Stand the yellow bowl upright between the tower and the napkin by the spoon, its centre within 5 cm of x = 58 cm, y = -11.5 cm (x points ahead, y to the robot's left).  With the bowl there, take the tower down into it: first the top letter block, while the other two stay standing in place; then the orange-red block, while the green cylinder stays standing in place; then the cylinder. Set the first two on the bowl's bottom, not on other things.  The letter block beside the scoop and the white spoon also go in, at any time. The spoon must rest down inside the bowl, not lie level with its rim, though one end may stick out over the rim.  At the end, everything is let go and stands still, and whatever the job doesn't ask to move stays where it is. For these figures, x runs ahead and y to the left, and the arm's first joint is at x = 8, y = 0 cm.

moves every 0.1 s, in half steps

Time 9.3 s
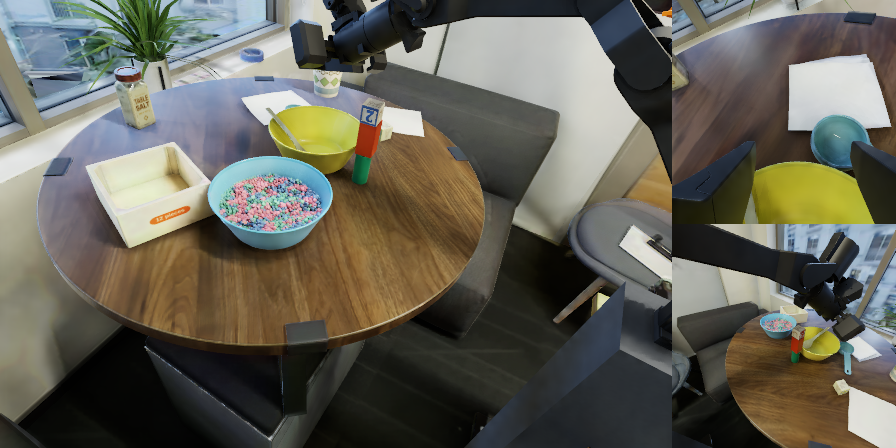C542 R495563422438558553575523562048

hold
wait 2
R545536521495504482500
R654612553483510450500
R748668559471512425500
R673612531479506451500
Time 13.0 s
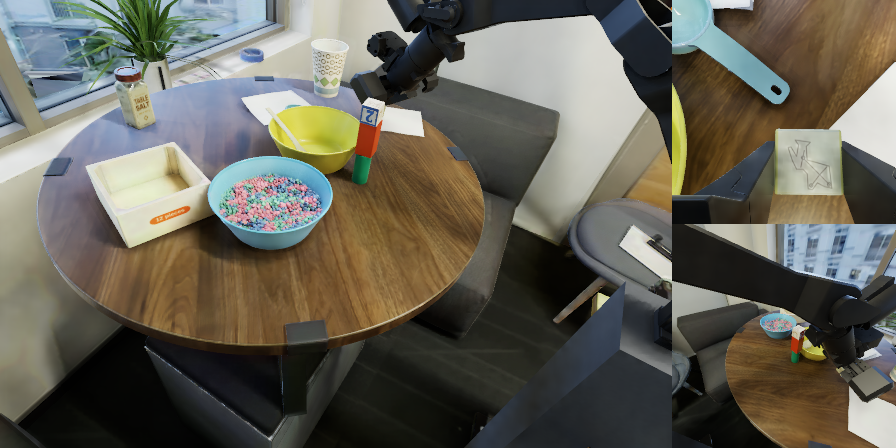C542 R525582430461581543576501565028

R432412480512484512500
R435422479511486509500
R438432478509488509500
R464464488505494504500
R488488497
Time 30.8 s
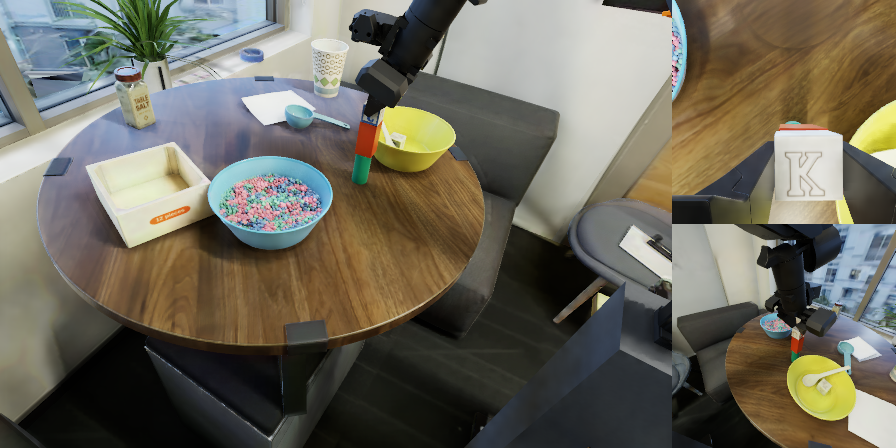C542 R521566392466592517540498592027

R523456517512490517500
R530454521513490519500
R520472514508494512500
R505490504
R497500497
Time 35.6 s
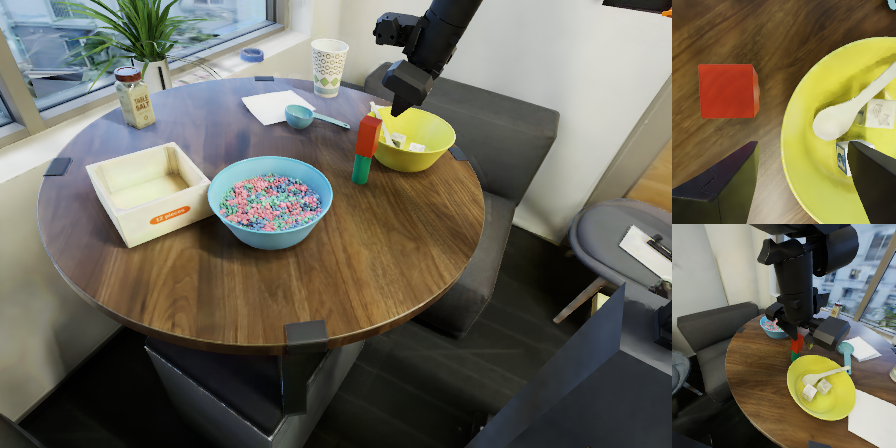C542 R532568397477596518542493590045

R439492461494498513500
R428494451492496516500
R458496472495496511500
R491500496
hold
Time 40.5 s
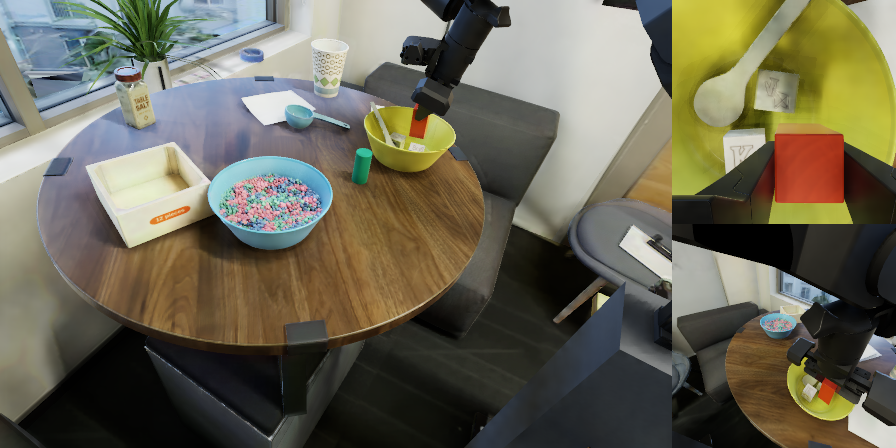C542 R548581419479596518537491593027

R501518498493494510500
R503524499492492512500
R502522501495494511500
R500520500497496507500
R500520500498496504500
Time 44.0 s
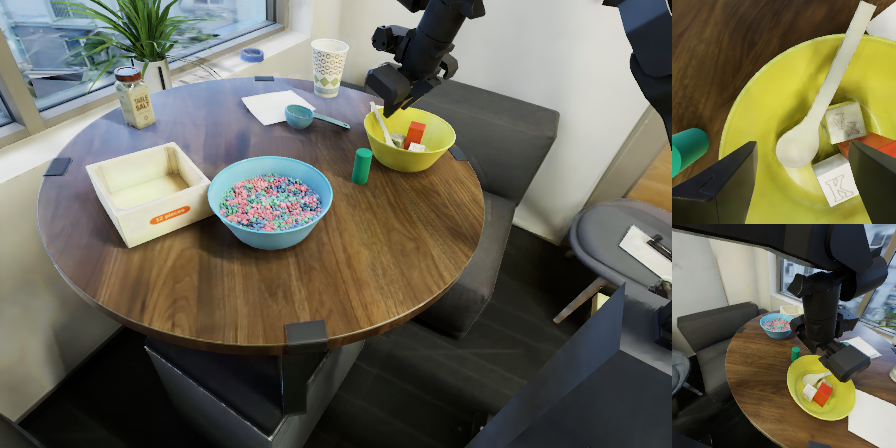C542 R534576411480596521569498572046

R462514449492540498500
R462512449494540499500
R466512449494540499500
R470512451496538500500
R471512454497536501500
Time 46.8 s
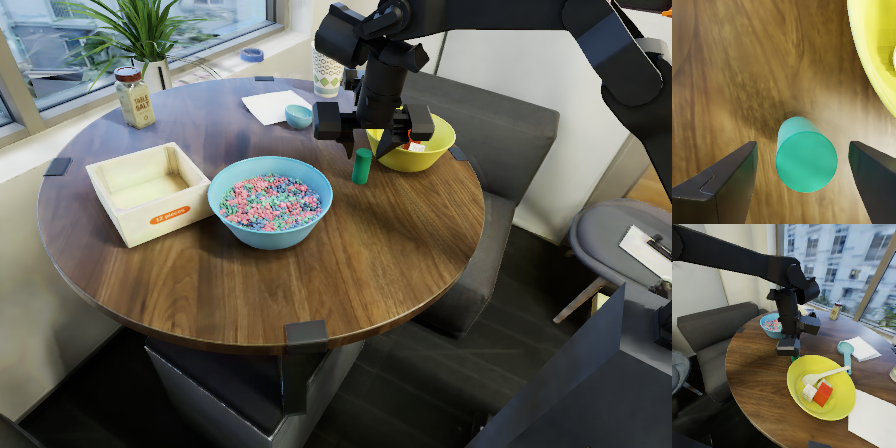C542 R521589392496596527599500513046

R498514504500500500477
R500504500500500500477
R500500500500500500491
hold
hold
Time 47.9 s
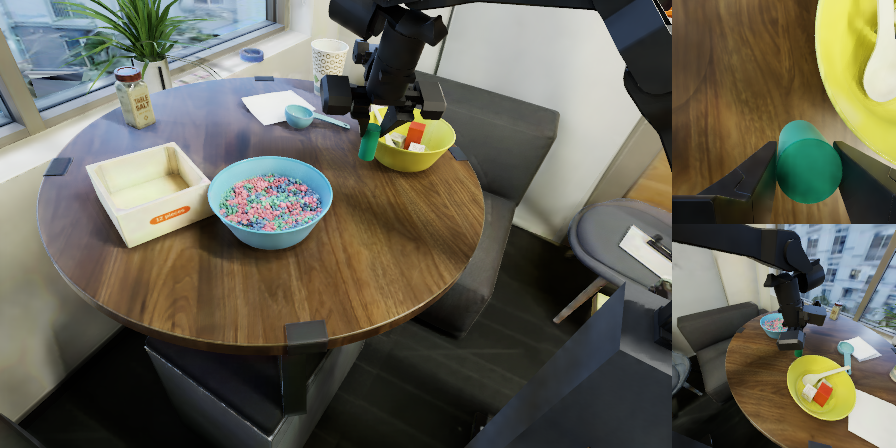C542 R523578395491595531599505515026

R530426536515496516500
R533436537515496516500
R533444537513496515500
R519470522507498508500
R504490506
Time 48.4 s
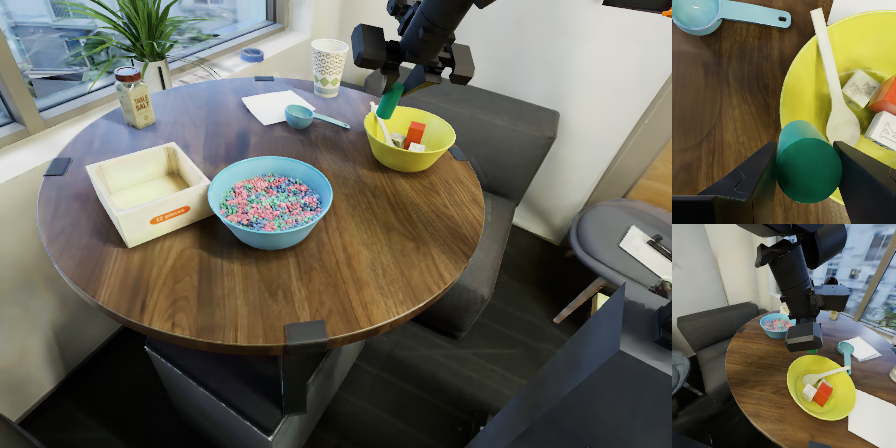C542 R529565403480589540597514518026

R499500497
hold
hold
hold
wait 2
R519540507490502493500
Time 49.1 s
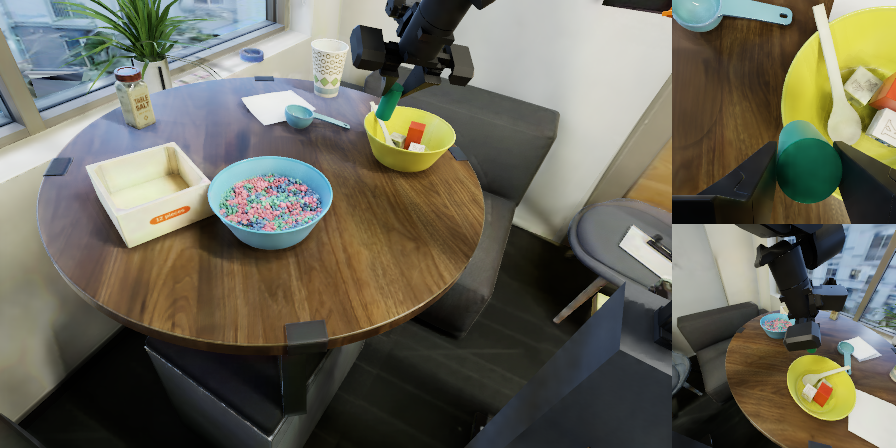C542 R530566403481590540597513518026

R556612517472510480500
R569632517466512478500
R541578506482506487500
R507516499
R496496498
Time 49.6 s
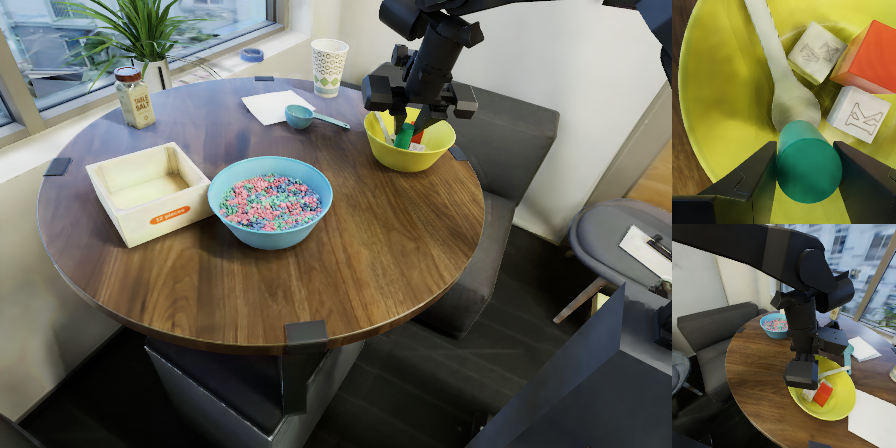C542 R539583405492596526599505511026

hold
hold
hold
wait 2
R504510495500498496500
R511520496501496489500
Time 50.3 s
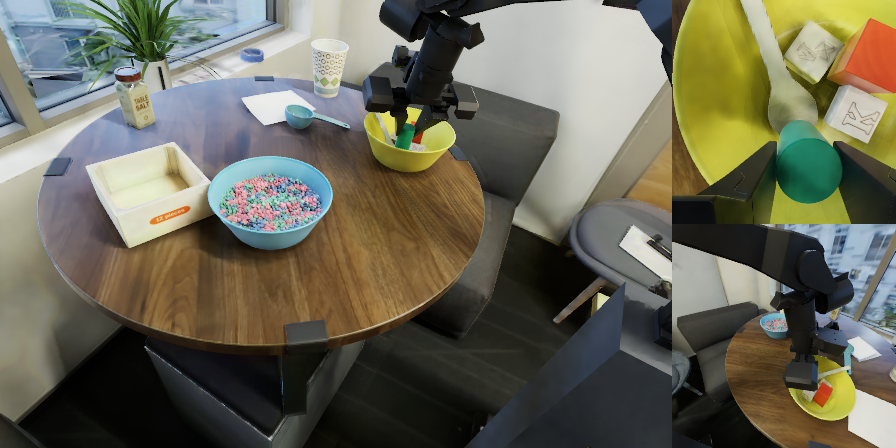C542 R540584405494596526599503512026

R508524497502496492500
R503524499502498496500
R503516499501500498511
R500506500501500498511
R500500500500500500507
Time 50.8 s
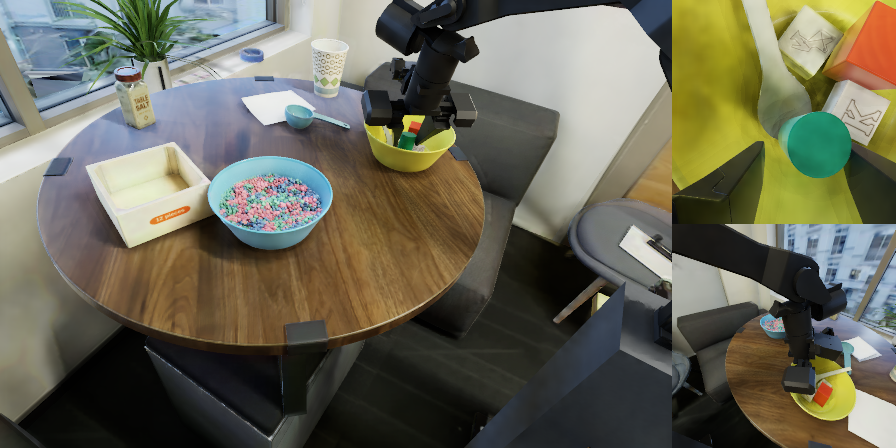C542 R541588404496596527599500513038

hold
hold
hold
hold
hold
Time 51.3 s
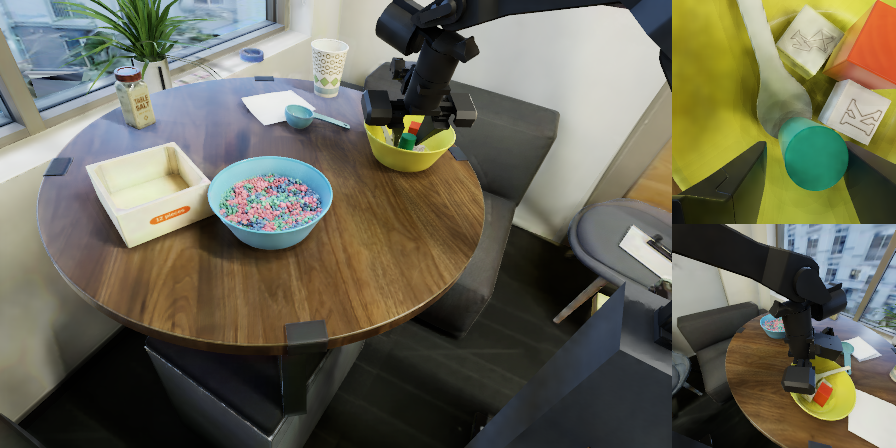C542 R541588404496596527599500513037

R503478495
R505454489
R516426479508500506500
R525416470510500511500
R537420462515500516516
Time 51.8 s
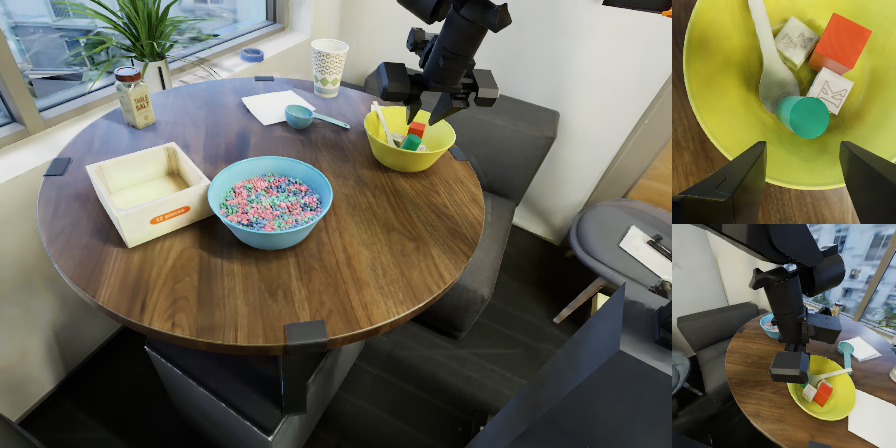C542 R545573400491594532599504514041

R544424457518500517516
R543442460518500517517
R537456468517500515507
R521478483509502509505
R509494495
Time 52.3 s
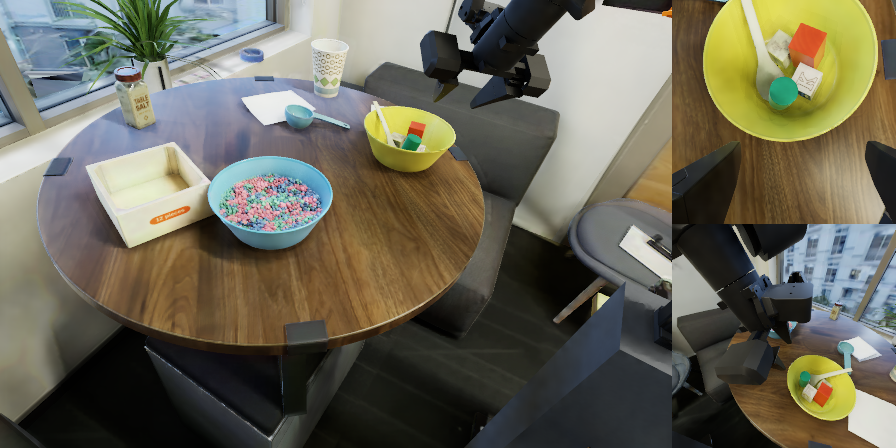C542 R552561392481588543598514515063

hold
hold
hold
hold
hold
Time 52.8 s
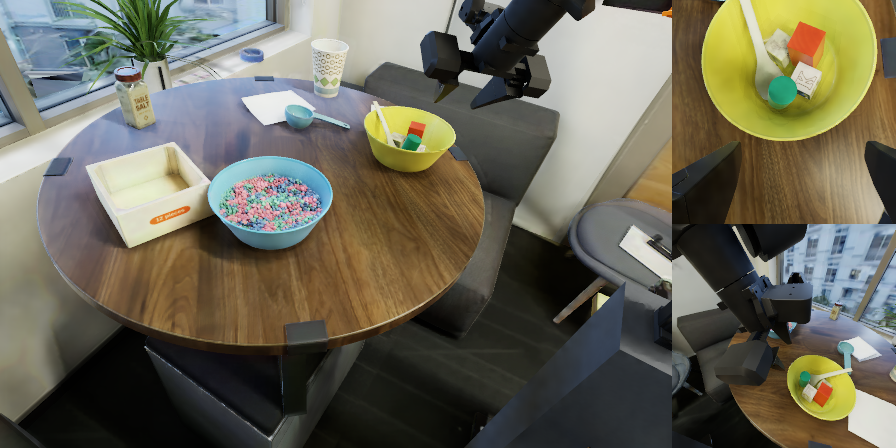C542 R552562392481588543598514515062

hold
hold
hold
hold
hold
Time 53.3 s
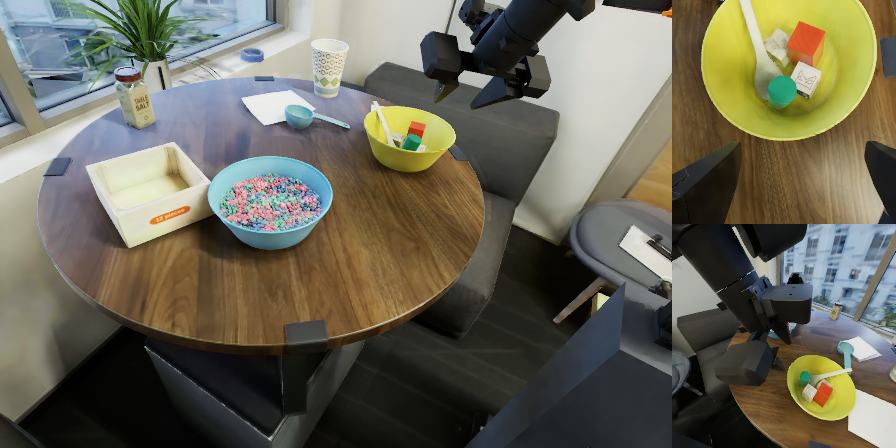C542 R552562392481588543598514515062

hold
hold
hold
hold
hold
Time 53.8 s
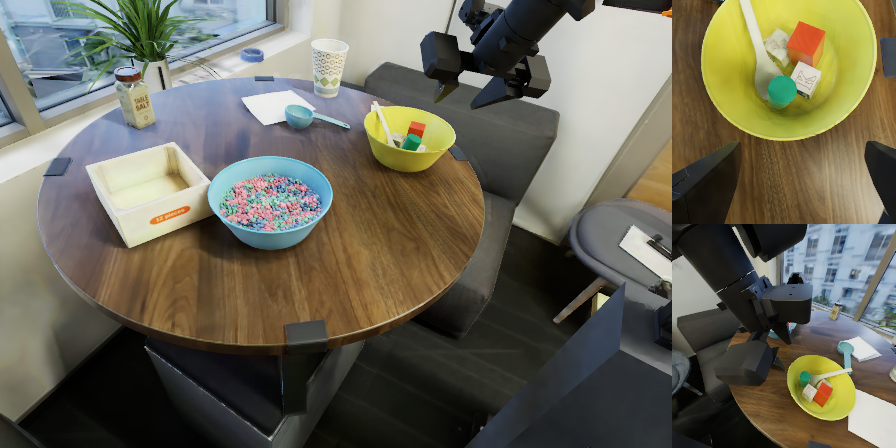C542 R552562392481588543598514515062

done
